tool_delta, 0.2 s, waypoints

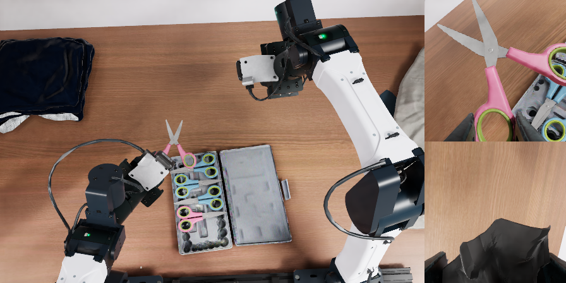R 125 688 420, -22 91 34, -15 -38 91, 68. L -125 746 239, 39 50 77, 74 32 -59, 29. Camera 896, 0 93 36, 100 0 0

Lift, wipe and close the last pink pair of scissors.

R500498501501500500460 L465505492516484472471
